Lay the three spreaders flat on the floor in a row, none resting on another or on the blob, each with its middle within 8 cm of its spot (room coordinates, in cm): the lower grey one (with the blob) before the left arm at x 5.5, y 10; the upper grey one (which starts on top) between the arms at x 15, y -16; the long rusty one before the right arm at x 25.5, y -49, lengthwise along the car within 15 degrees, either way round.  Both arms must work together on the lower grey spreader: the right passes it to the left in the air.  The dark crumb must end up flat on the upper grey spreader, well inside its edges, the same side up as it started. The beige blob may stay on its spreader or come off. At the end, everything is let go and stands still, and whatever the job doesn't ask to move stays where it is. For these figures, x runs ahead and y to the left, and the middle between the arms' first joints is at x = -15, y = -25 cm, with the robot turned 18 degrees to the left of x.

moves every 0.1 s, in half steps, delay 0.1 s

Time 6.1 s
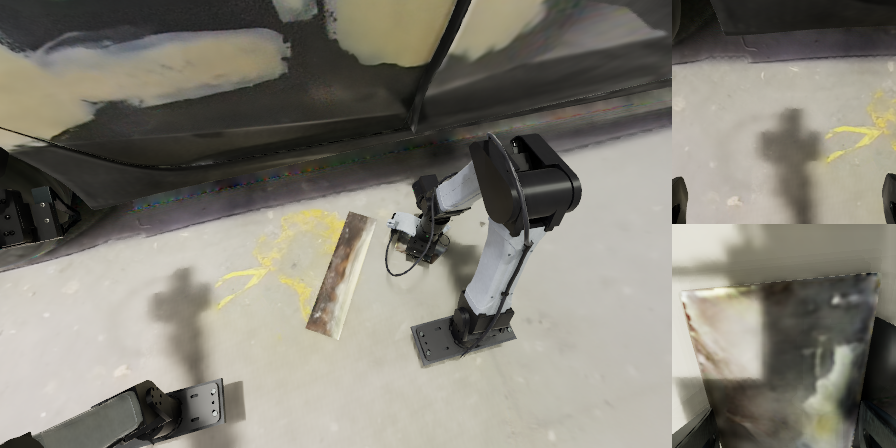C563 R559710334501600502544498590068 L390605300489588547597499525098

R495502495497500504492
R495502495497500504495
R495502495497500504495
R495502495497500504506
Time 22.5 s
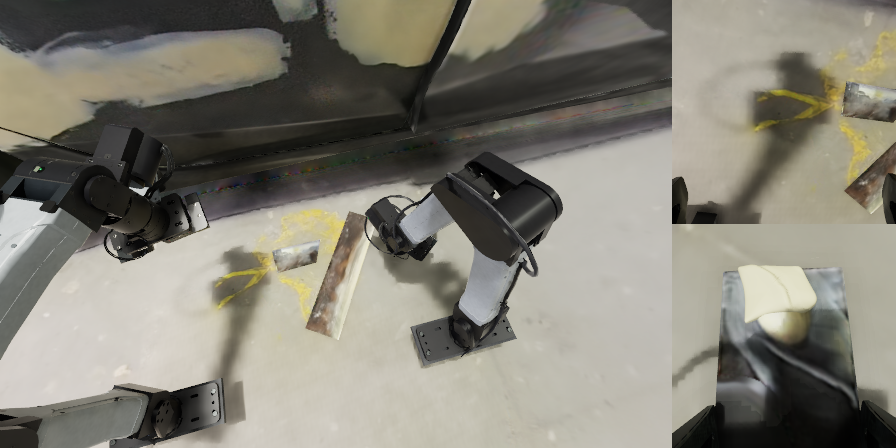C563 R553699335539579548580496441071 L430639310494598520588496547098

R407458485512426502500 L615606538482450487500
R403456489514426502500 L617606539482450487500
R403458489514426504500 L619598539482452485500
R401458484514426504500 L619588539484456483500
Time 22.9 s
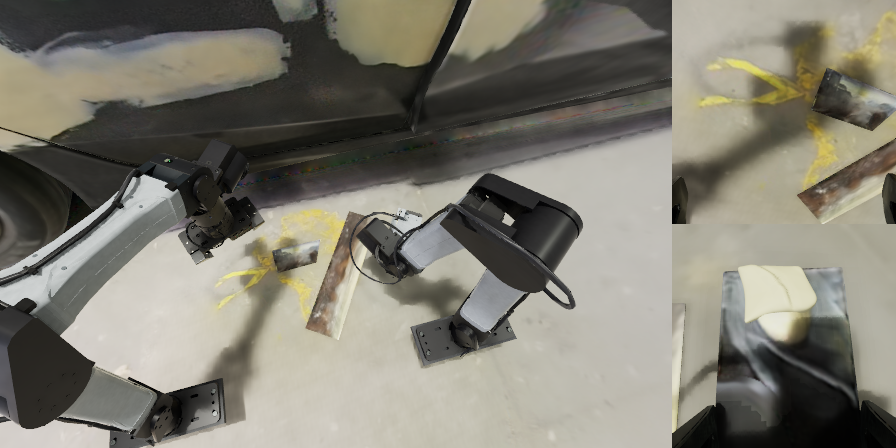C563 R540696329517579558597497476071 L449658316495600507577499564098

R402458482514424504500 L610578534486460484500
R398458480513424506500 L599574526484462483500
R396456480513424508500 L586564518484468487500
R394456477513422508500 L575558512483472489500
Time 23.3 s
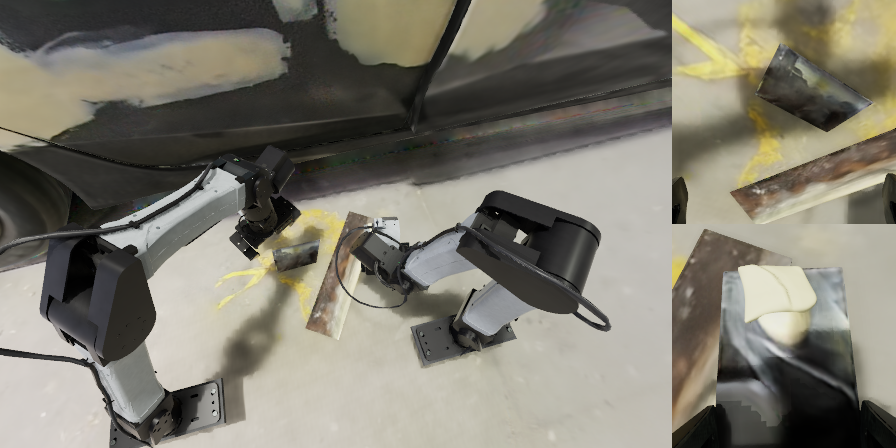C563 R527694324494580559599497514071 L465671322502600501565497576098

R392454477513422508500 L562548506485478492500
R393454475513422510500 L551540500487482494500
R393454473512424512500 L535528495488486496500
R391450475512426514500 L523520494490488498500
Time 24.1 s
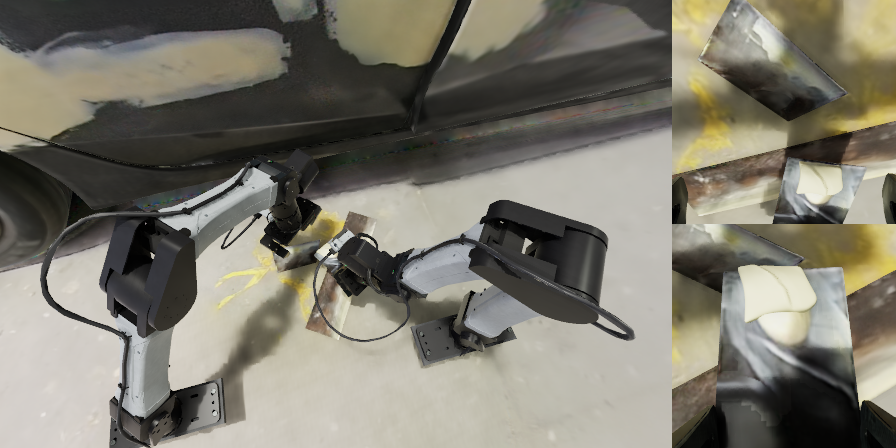C563 R504691313458582539568500573071 L475678325508600498556497583098

R436456498512468516500 L502510486491498503500
R447462502512476514500 L501510484491500503500
R459466506512484512500 L499510484493500503500
R466468509512490512500 L498506488493500503500
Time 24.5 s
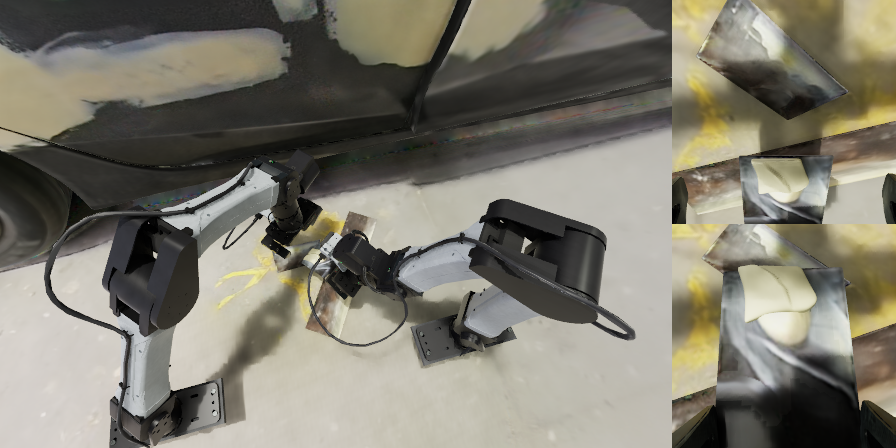C563 R499689311452581534558501581071 L476679325508600496555499583098

R468466511512494514500 L497502491
R470466513512496514500 L497502495
R470466513512498514500
R470466513512498514500
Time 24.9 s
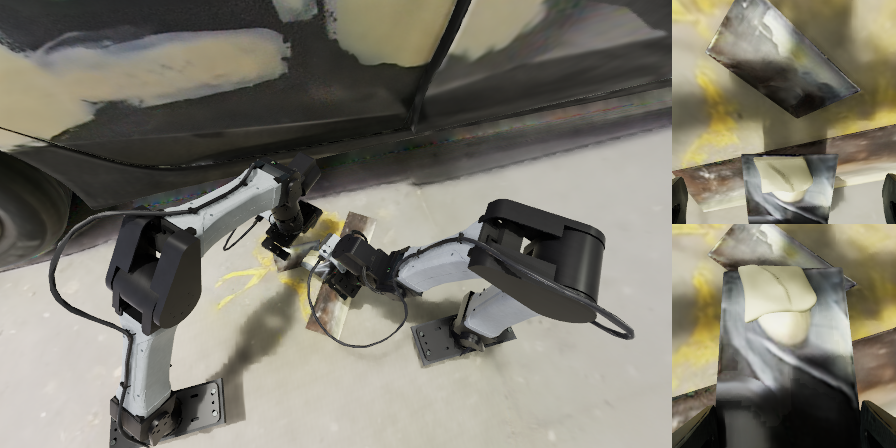C563 R499689311452581533557500582071 L475679323507600494555501583098

R472468514510498514500
R477472515508500511500
R486478512507500507500
R493484507505500505500
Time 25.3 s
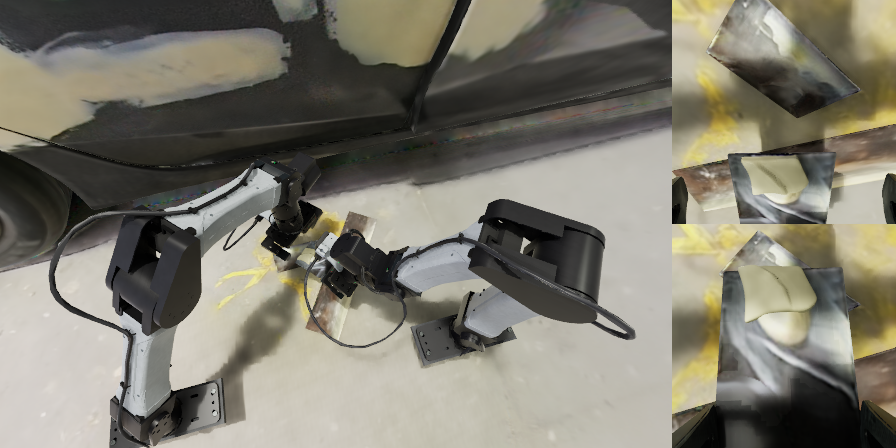C563 R495687312448578535556500583071 L475679324507600494555501583098

R499490506
R501498504
R504502503
R504504501
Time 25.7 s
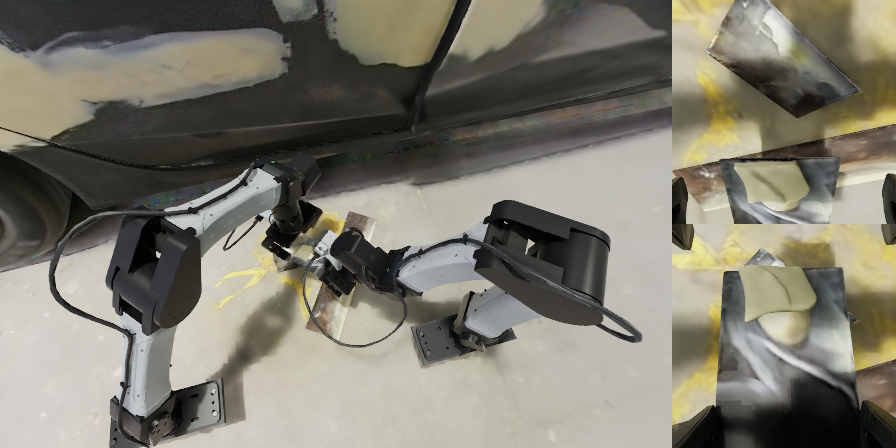C563 R494685312446576536555500583071 L475679324507600494555501583098

R504504501
R504504501
R504504499
R504504499
R502504498
R504504499
R502504498
R502504498
R502504498
R502504498
R502504498
R502502498 L505506497502500500494
R504504499 L509514493500500500494
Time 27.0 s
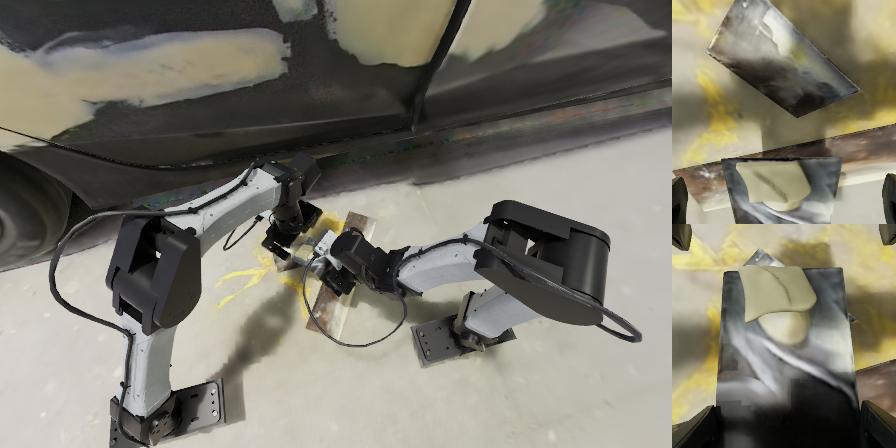C563 R494685312446576536556500583071 L475679324507600494555501583096

R504504499 L514522488
R504504499 L517532480
R502502498 L518538475
R502502498 L518542473
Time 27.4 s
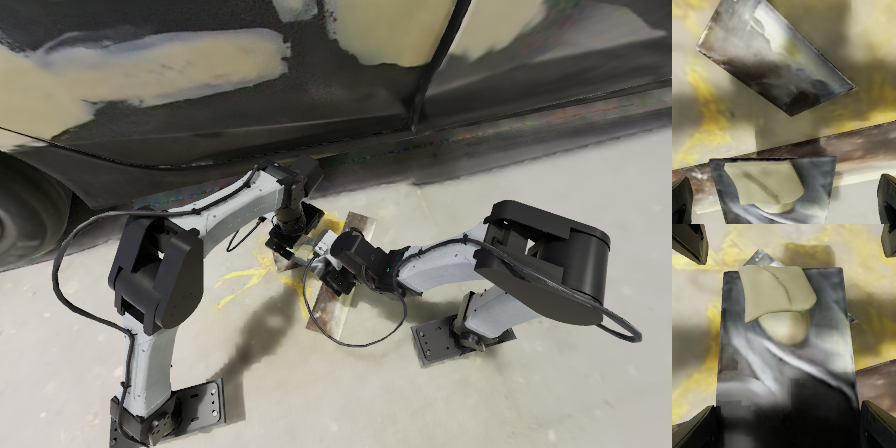C563 R494685312446576536556500583071 L478681323508600495556500583093

R502502498 L516536478
R502502498 L513530482
R502502498 L508520487
R502502498 L504514488
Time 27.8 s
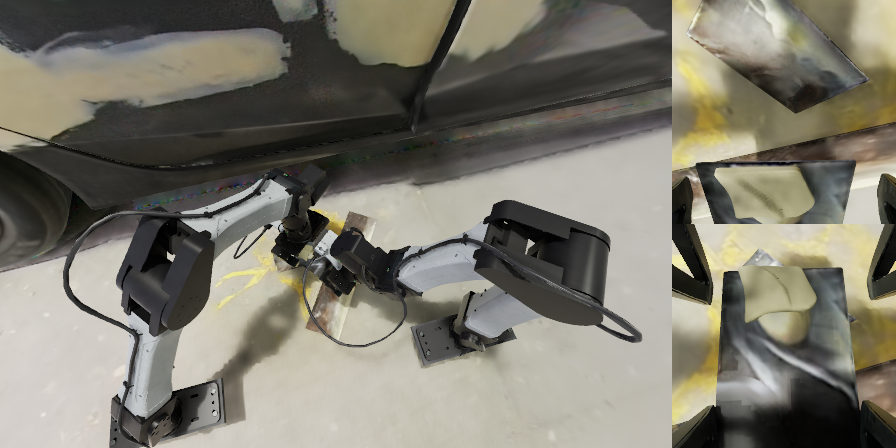C563 R494685312446576536556500583071 L480685321508600495556500583093

R502502500 L500512488
L498512488
L498512488
L498512486
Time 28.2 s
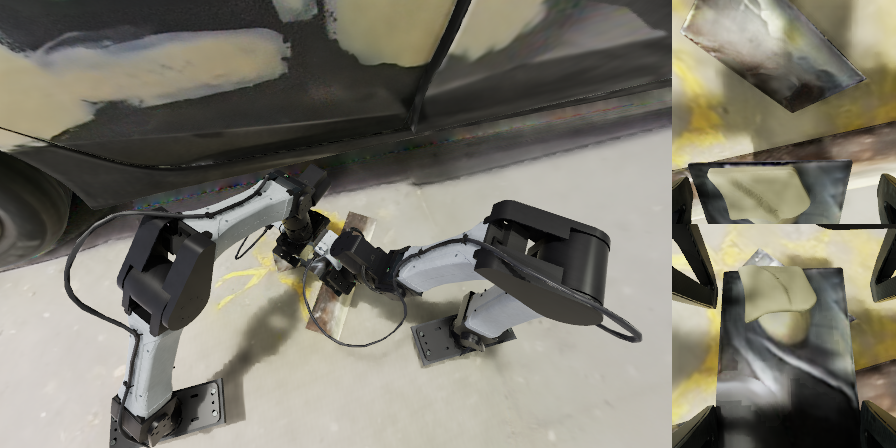C563 R495685312446576536556500583071 L480685321508600495555500583093

L498508488
L499506492
hold
hold
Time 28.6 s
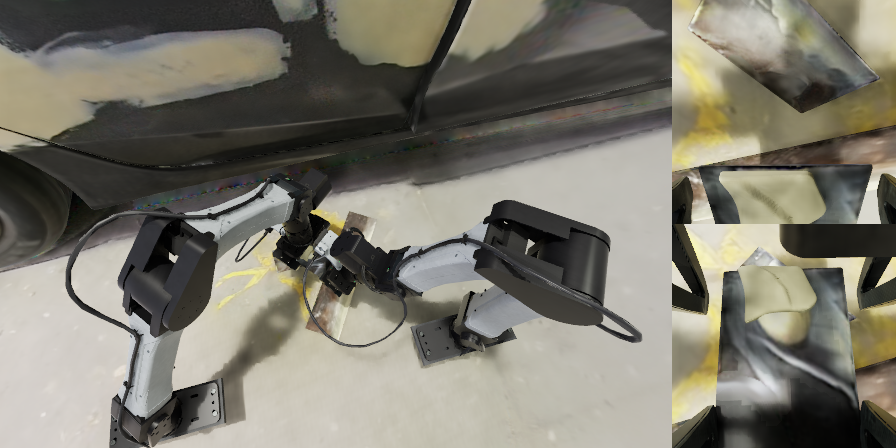C563 R495685312447576536556499583071 L480686320507600494555501583093

hold
L500500500500500500495
L500500500500502500495
L500500500500502500490
L500500500500500500490
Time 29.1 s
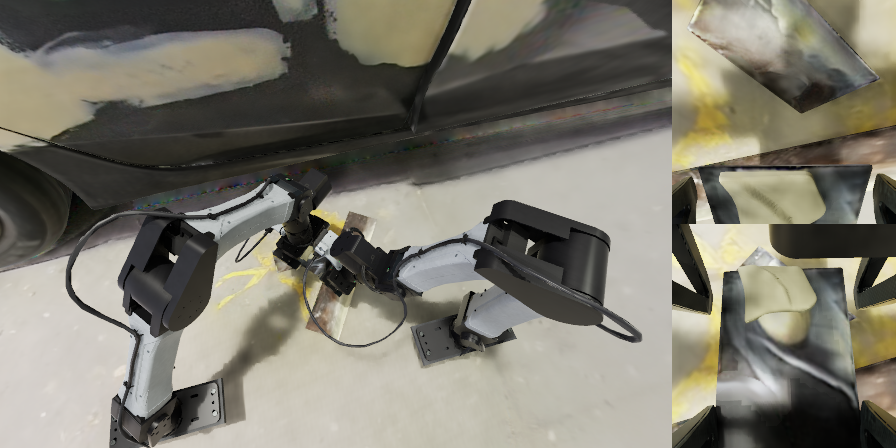C563 R495685312447576536556499583071 L480686320507600494555501583085

L500500500500500500490
L500500500500500500490
L500498500500502500490
L500500500500502500490
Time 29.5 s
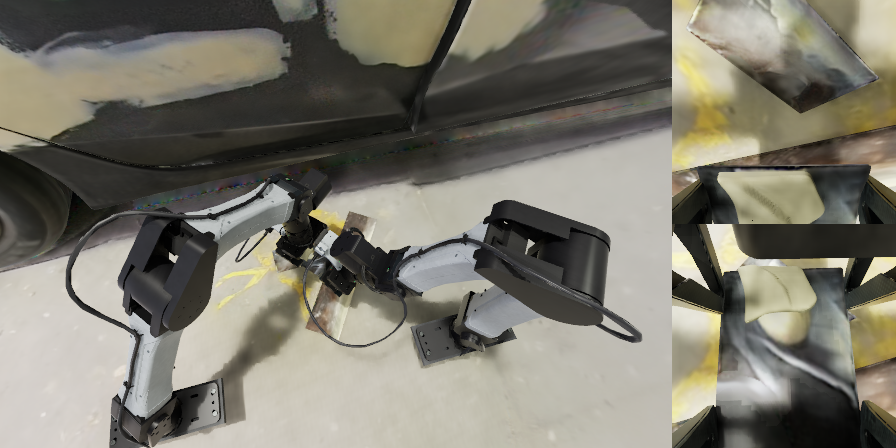C563 R495685312447576536556499583071 L480686320507600494555501583073

L498500498500500500490
L498498500500500500495
L498500498500500500495
L498498500500500500495
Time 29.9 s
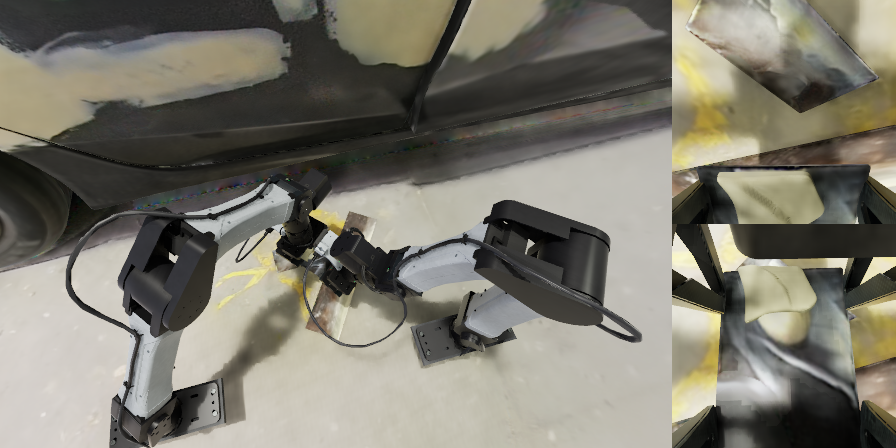C563 R495685312447577536555499583071 L480686320508600494555501583073

L498498500500500500505
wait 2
R500500500500500500528
R500500500500500500528
R500500500500500500517
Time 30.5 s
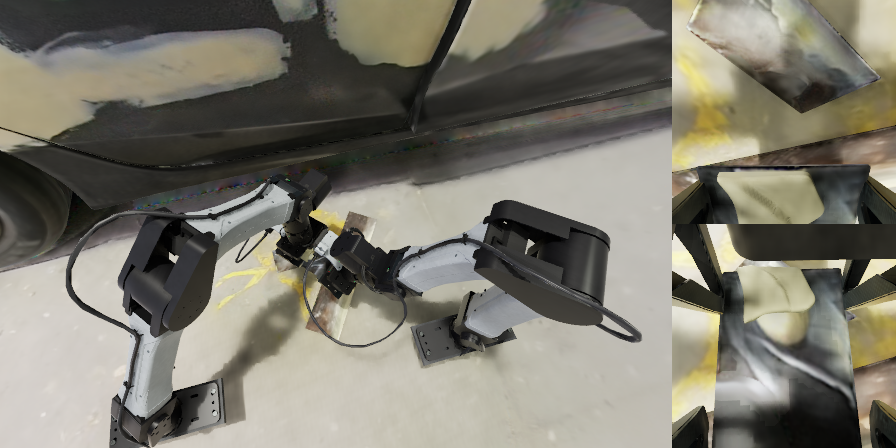C563 R495685312447577536555499583097 L480687319507600494555501583073

L502494502
L502496502
L502496502
L502496502
L502496502
L501496504
L502496502
L502496502
L502496502
L502496502
L502496502
L502496502
L502496502
L502496502
L502496502
L502496502
L502496502
L502496502
L502496502
L502496502
L502496502
L502496502
L491500507
L480504509
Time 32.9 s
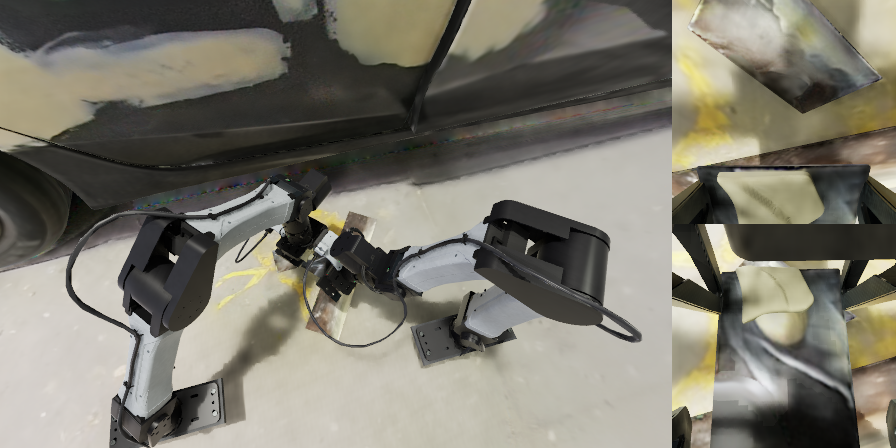C563 R495685312447577536555499583097 L480687320507600494555501583073

L461510518
L444516522
L424522520500496500500
L417524511500492500500
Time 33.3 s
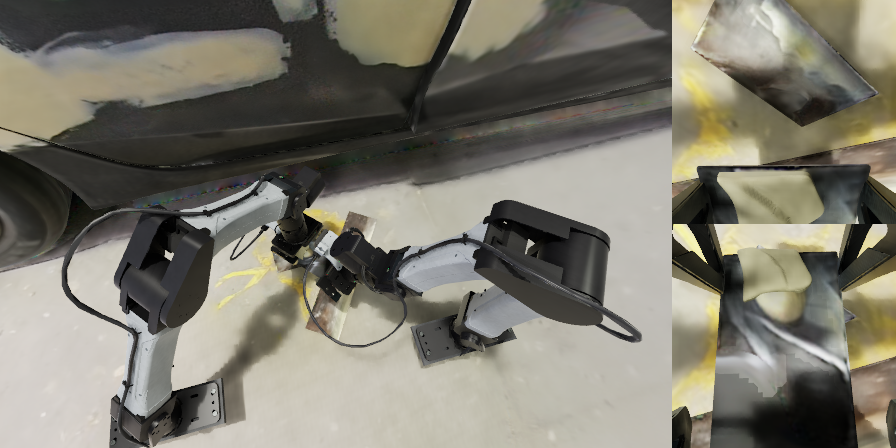C563 R495685312447577536555499583097 L474688322507600493555502584073

L400520492502478500500
L387514482504466499500
L365514473504454499500
L354516477507446497500
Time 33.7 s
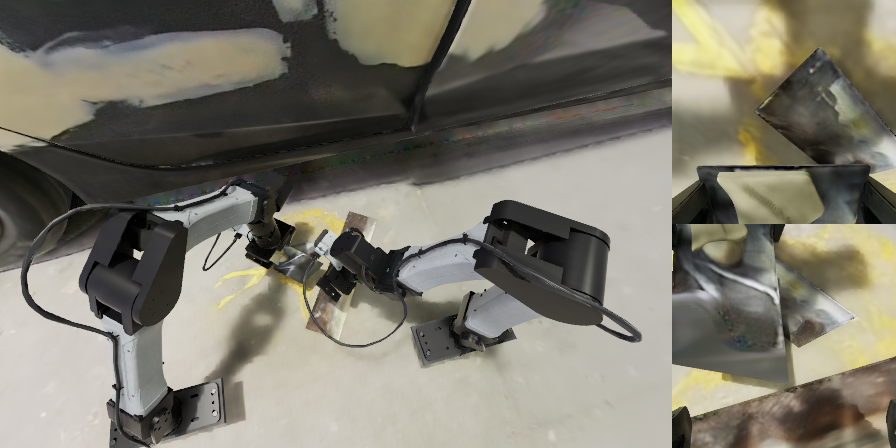C563 R495685312447577536555499583097 L455691318507599492542504591073

L348522476509440497500
L348526472509440497500
L352526473506442499500
L354524473506444499500
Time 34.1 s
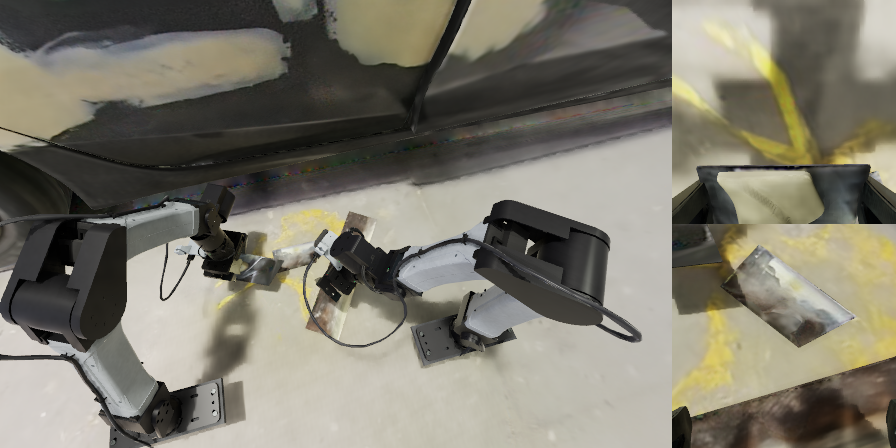C563 R495685312447577536555499583097 L429694311509599495511504599073

L368524475506448499500
L379522473506452499500
L402524477504464499500
L420528479504472499500
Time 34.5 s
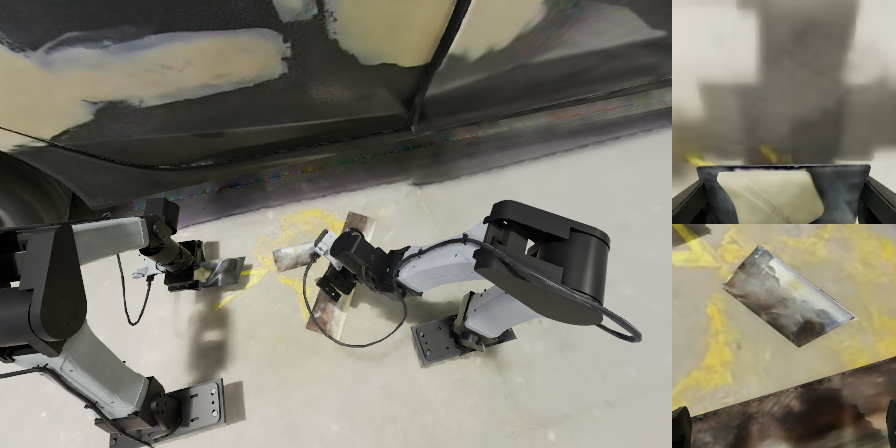C563 R495685312447577536555499583097 L408697307510600500482502598073

L444540483504484499500
L458554481500494498500
L475558482
L485560479
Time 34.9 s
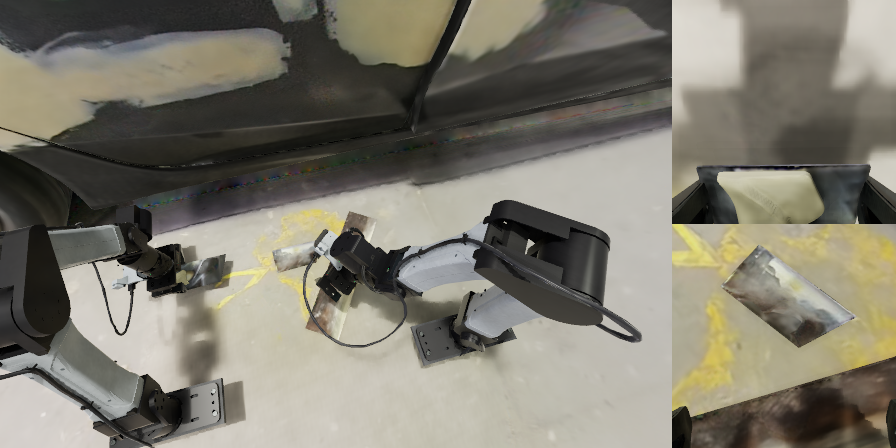C563 R495685312447577536555499583097 L398701306509600504475499597073

L495550481
L499544482
L503540480
L503540478
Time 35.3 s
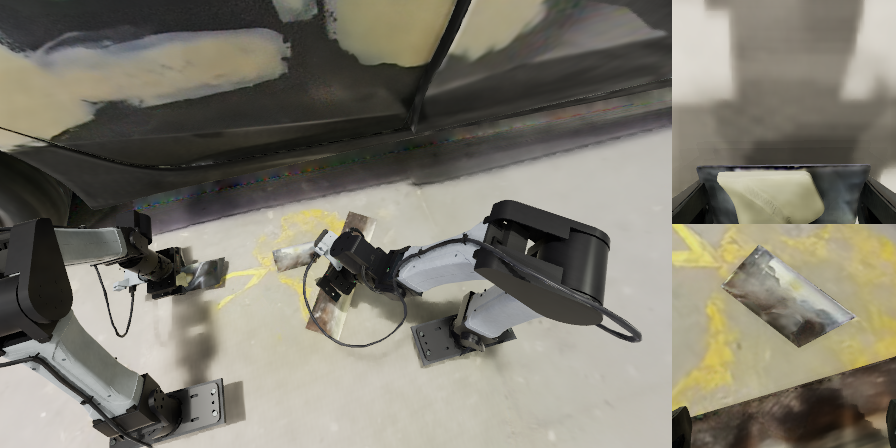C563 R495685312447577536555499583097 L397704307509600504476498597073

L504536476494500497500
L504532476494498497500
L504528476494498497500
L504526476493498495500
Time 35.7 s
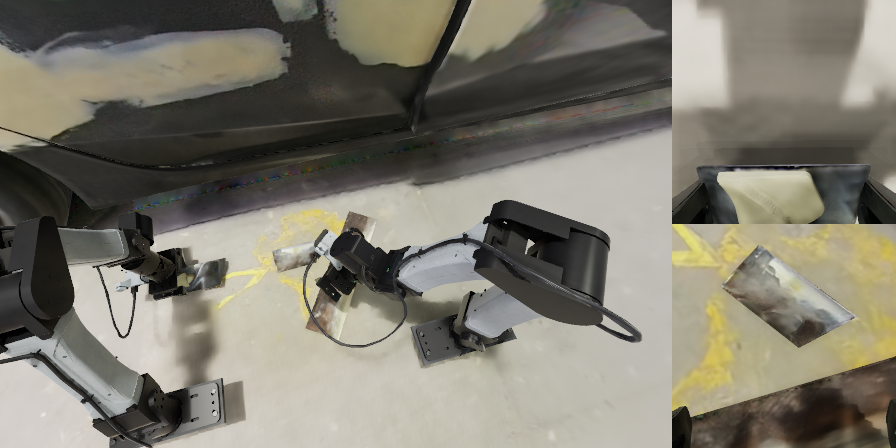C563 R495685312447577536555499583097 L397705307508600505476497597073

L504526476493498495500
L504526474493498495500
L506522477492500497500
L506512487
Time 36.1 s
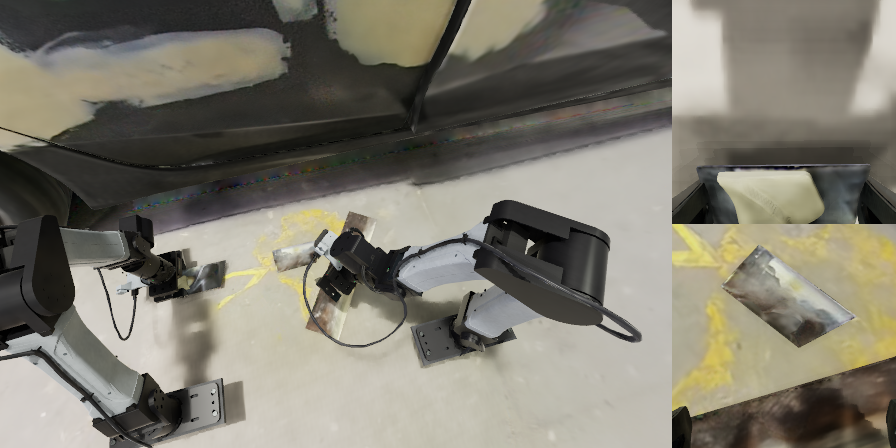C563 R495685312447577536555499583097 L397708304509600502475500597073

L502504498
hold
L502500502502500500517
L502500500500500500517
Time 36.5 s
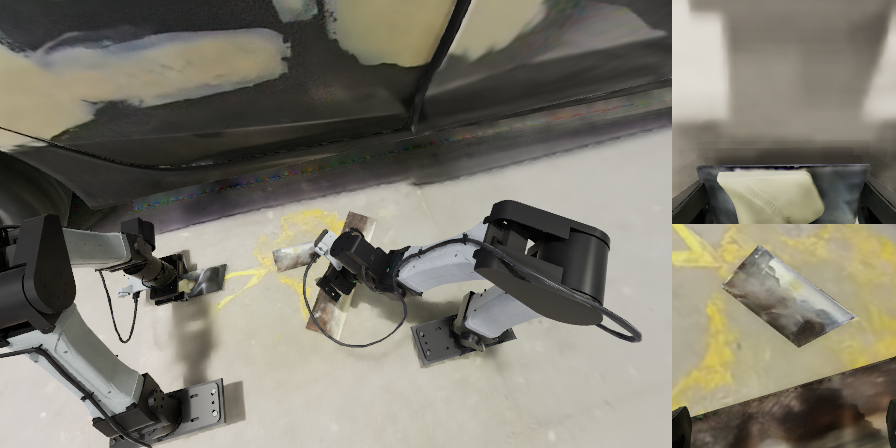C563 R495685312447577536555499583097 L397708304510600502476501597078

L502500500500500500511
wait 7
R500502500500496498500 L500492498
R502504500501490496500 L500484498
R504510501504472488500 L500470498
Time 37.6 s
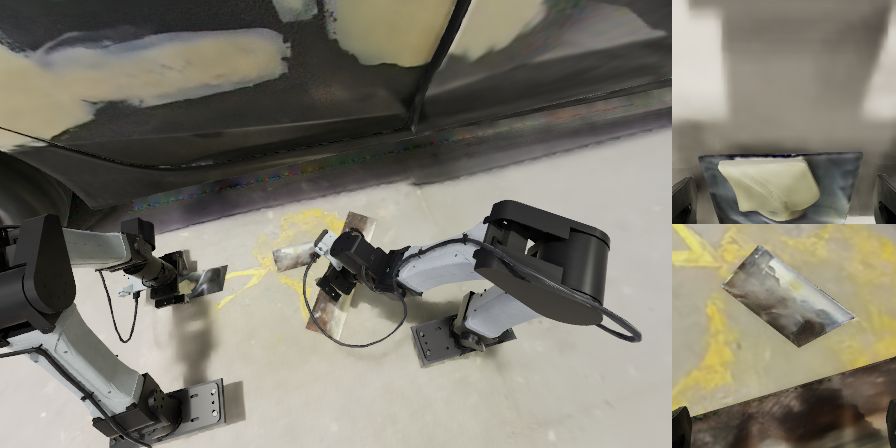C563 R495685312447577536555498584097 L398708304510599502476501597088

R506516501505456481500 L498454500
R508524499509436471500 L497420504504500501510
R509526495510418465500 L495390505506502501510
R511530492510406459500 L496364499504510499505
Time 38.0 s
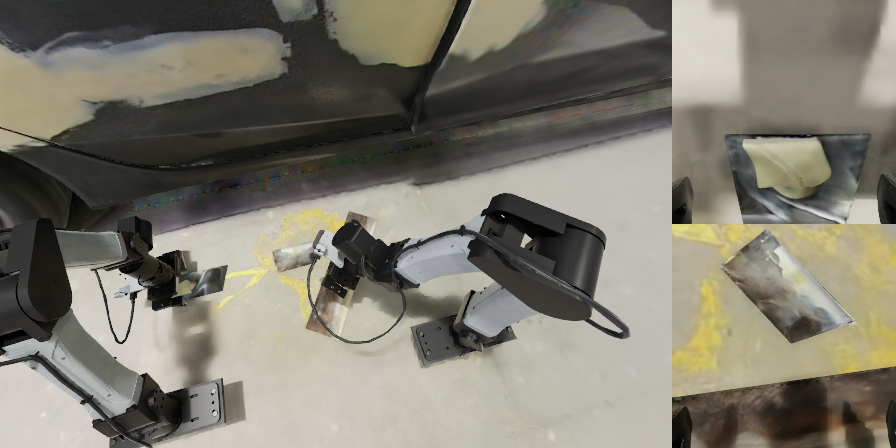C563 R496688315448581528534489593097 L398701302511599501476502597098

R516534486509400457500 L496352489503516496500
R521538481509396455500 L498356475499518496500
R528542478507394453500 L500364462495520493500
R532542475507394453500 L505380458493518493500
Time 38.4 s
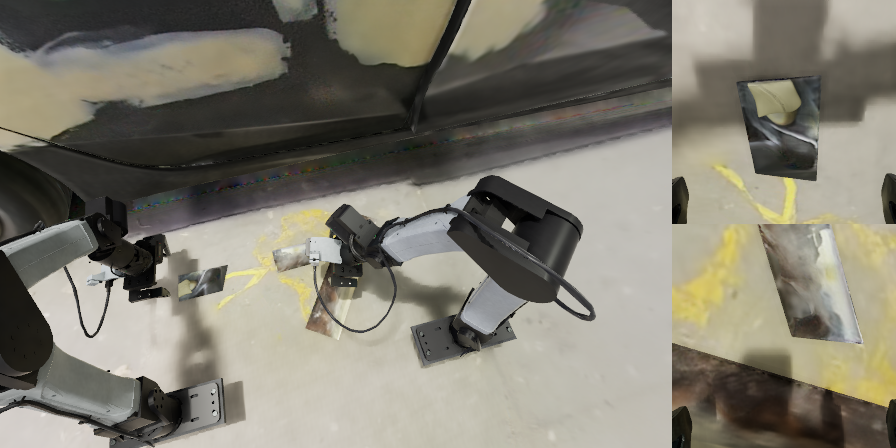C563 R496692317457589513487479597097 L397680302511599503482499598098

R534540477505394452500 L504392460495518493500
R538538478505398452500 L505410466497516495500
R540536480504402452500 L504422472497514495500
R544532481505410454500 L503440480498510498500
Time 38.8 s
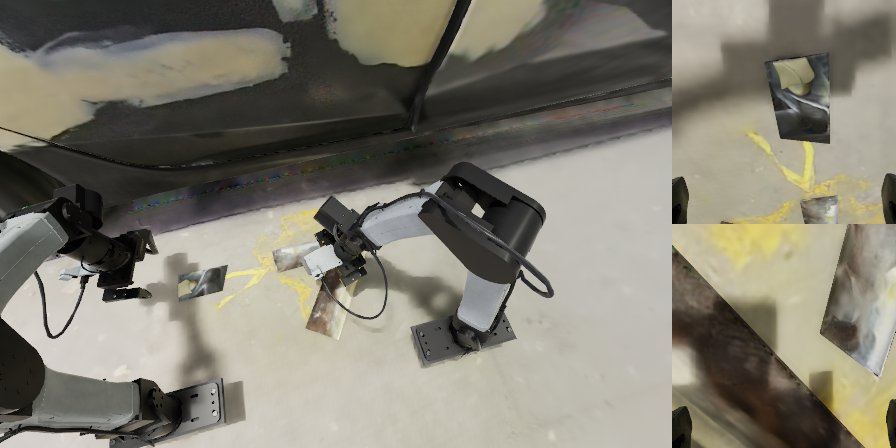C563 R497697317473596503440481577097 L397667298514599500490502599098

R545530483505418456500 L500452488500506498500
R543526483502428460500 L499464492
R539522482502436462500 L498470498
R535522483499448467500 L495474503508502501500
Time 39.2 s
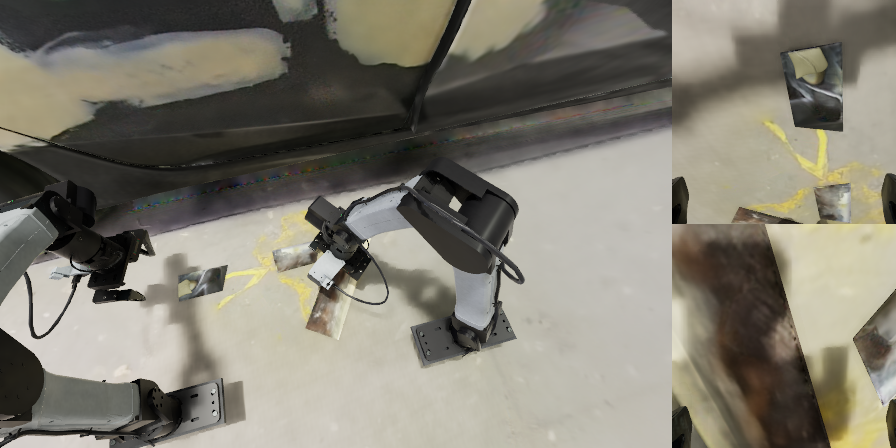C563 R499700318487599502414488550097 L398664296515599496492505600098

R535520483498458471500 L495474505508502501500
R533524483496472477500 L495474507510500504500
R533524485495482483500 L495474507508500503500
R529528484494490485500 L495478507508500503500
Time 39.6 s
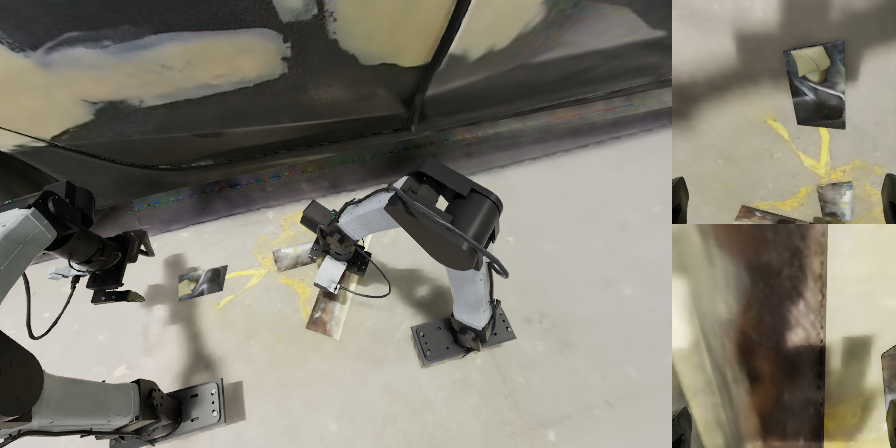C563 R501703318495600503407494536097 L397663296515599498493504600098

R526530488494494489500 L497486506
R526532488494496489500
R526530488493498491500
R525522486493498491500
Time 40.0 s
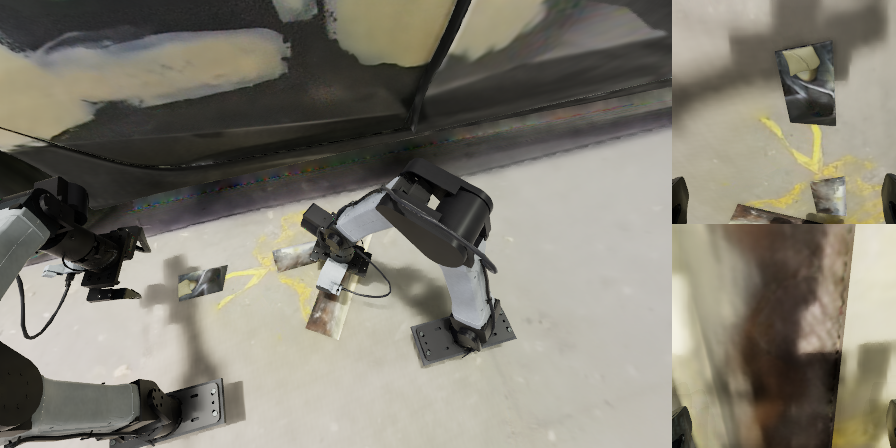C563 R501707318496600503406495534097 L397661297514599499493502600098

R525516484493498491500
R525512482493498491500
R527510482491498491500
R527510480492498489500
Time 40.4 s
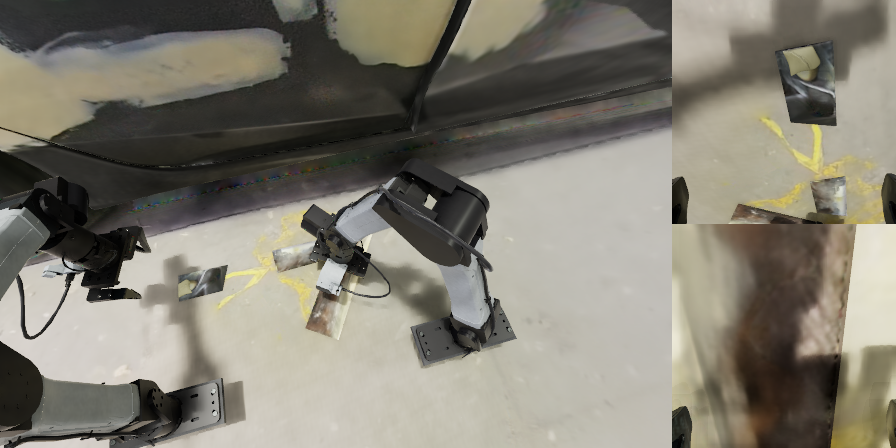C563 R501707319495600503406494533097 L397661297514599499493502600098

R527510480492500489500
R527510482492500489500
R523508483493500491500
R516504488495500495500
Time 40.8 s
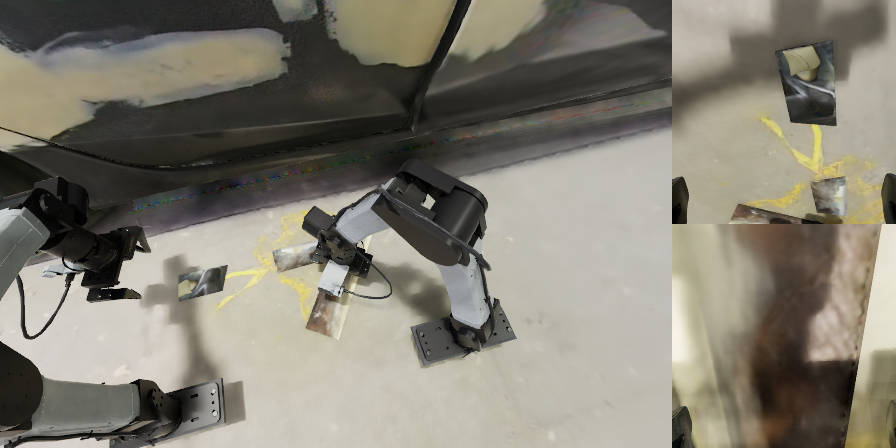C563 R504709317499600501406499533097 L397661297514599499493502600098

R509500495
hold
hold
R496498501
